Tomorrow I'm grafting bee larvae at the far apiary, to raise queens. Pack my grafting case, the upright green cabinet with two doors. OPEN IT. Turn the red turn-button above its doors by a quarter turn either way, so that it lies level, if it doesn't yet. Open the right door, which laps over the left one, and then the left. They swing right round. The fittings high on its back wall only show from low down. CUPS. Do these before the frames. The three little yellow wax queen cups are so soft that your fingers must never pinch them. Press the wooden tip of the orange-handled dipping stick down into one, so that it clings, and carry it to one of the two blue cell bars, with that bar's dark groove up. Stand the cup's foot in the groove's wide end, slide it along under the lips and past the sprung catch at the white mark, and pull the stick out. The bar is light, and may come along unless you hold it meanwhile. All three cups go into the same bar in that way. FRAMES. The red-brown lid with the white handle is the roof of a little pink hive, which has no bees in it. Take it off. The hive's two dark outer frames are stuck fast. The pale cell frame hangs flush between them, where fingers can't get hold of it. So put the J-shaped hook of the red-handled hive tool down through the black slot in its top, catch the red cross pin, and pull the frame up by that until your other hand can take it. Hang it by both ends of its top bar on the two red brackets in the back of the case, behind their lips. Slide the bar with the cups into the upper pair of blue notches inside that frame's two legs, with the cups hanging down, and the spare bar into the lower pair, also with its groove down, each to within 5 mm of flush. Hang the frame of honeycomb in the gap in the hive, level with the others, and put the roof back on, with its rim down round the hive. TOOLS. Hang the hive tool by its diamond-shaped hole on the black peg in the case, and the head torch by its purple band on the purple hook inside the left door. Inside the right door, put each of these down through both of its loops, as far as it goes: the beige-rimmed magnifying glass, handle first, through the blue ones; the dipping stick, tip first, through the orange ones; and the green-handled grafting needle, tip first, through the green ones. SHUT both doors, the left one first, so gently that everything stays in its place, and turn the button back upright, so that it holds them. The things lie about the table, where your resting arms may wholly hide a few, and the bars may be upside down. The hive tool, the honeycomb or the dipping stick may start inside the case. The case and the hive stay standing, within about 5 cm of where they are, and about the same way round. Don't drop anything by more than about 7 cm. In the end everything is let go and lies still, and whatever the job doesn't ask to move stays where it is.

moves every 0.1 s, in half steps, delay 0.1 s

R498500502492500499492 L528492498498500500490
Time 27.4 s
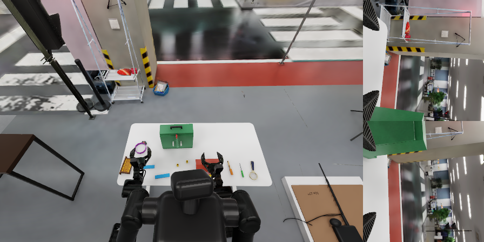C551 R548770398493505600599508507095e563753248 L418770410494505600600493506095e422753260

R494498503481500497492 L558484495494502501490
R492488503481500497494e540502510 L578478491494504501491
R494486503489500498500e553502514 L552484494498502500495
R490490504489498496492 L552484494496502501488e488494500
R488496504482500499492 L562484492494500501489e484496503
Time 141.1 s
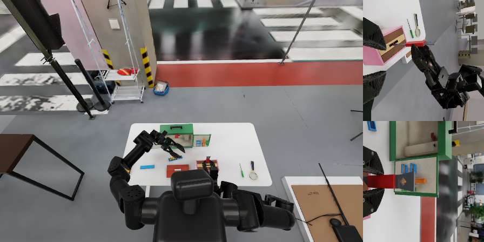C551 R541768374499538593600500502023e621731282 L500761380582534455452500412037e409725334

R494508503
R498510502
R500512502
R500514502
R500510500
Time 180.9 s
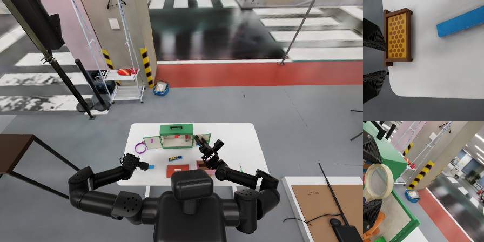C551 R527760420474529592571570498061e613730313 L389794368458591507485501401036e376694304

R502516500
R500516500
R502518500
R500518498
R500518500
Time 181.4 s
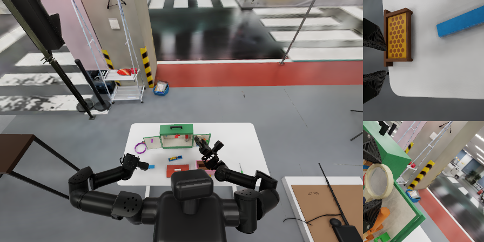C551 R527763420474529592571570498061e612731312 L389794368458591507485501401036e376694304

R500516500
R502516500
R502518498e494512491
R500518500e494512491
R502516500
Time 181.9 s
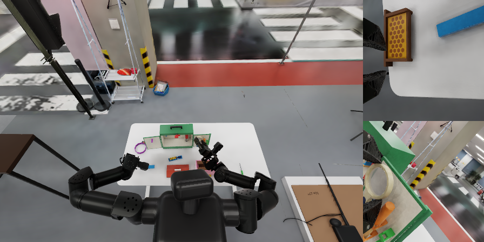C551 R527767420474529592571570498061e611733311 L389794368458591507485501401036e376694304

R502512502
R502514502
R500516500
R502516500
R500518500
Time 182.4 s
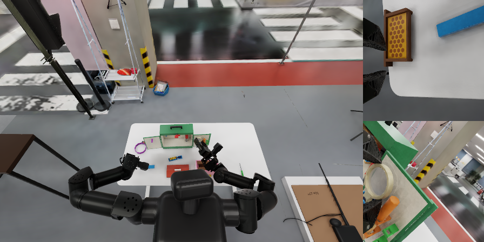C551 R527770420474529592571570498061e609735311 L389794368458591507485501401036e376694304

R502518500
R500518498
R502514498
R500500500500500500490
R500500500
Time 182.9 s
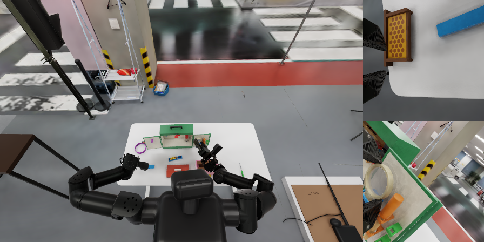C551 R527772421474528592571571499061e608736310 L389794368458591507485501401036e377695305

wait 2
L488528504500498500490
L479556505500498500490
L484546501498498500492
L486540498498500500493
L485544505500500500495
